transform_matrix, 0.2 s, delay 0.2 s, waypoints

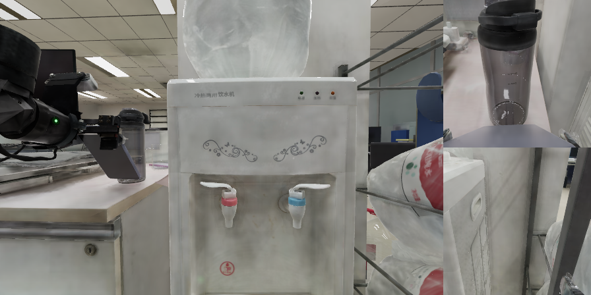R 246 -298 155, 100 -2 -6, -2 -100 2, 88. L 441 242 112, 98 -4 -19, -4 -100 0, 78. Camera 74 -10 108, 100 1 -3, 1 -100 -1
right matrix: 0.059 -0.022 0.998 0.246 0.016 -1.000 -0.023 -0.298 0.998 0.017 -0.058 0.155; gripper: 0.088
left matrix: 0.189 -0.041 0.981 0.441 -0.010 -0.999 -0.040 0.242 0.982 -0.002 -0.189 0.112; gripper: 0.078

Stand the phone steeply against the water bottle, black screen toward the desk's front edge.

right matrix: 0.058 -0.022 0.998 0.246 0.016 -1.000 -0.023 -0.298 0.998 0.017 -0.058 0.155
left matrix: 0.160 -0.042 0.986 0.443 -0.008 -0.999 -0.042 0.241 0.987 -0.001 -0.160 0.118; gripper: 0.073
